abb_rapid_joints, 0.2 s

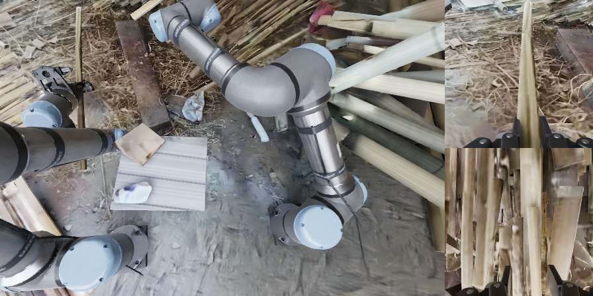R joints -60 -145 -43 -54 80 86, 910 19 181, 49 9 -87, -73 -50 -47, 42. L joints 86 -67 132 -211 -79 -7, 619 449 149, 83 13 -54, 16 -99 0, 23. Camera 75 -1 765, 33 -11 -94, -13 -99 7
T_ROB_R: MoveAbsJ [-59.9,-144.7,-43.1,-53.5,80.3,85.9], vmax, fine, tool0;
T_ROB_R: g_MoveTo 41.7;
T_ROB_L: MoveAbsJ [86.1,-67.2,131.7,-210.8,-79.3,-7.3], vmax, fine, tool0;
T_ROB_L: g_MoveTo 23.1;

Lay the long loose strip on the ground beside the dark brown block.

T_ROB_R: g_MoveTo 42.2;
T_ROB_L: MoveAbsJ [84.6,-50.1,121.9,-217.9,-78.0,-8.2], vmax, fine, tool0;
T_ROB_L: g_MoveTo 0.1;
